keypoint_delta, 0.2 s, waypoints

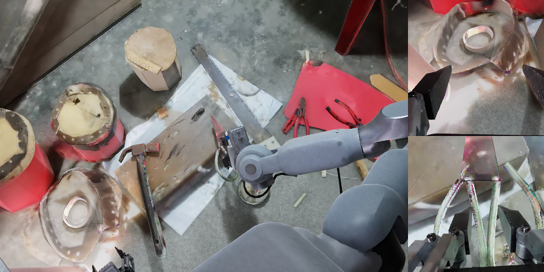R 83 1301 388, -14 93 35, 93 0 37, 30. L -271 1255 80, -51 60 61, 77 0 64, 74. Camera 1452, 0 95 33, 100 0 0

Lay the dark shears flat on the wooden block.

R464500495526500510471500488 L500500500504500503497500497
